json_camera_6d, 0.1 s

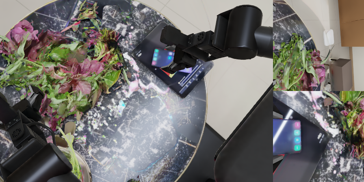R 105 -110 926, -51 9 85, 21 -95 22, 67. L -352 20 780, -50 -49 71, 79 -60 14, 107. Camera 898, 0 -23 -97
{"right": {"position": [0.105, -0.110, 0.926], "rotation": [-0.831, -0.298, -0.469, 0.214, -0.951, 0.225], "gripper": 0.067}, "left": {"position": [-0.352, 0.020, 0.780], "rotation": [-0.361, -0.627, -0.690, 0.785, -0.604, 0.138], "gripper": 0.107}}

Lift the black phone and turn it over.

{"right": {"position": [0.105, -0.110, 0.926], "rotation": [-0.831, -0.299, -0.470, 0.215, -0.951, 0.224], "gripper": 0.026}, "left": {"position": [-0.352, 0.020, 0.780], "rotation": [-0.361, -0.627, -0.690, 0.785, -0.604, 0.138], "gripper": 0.105}}
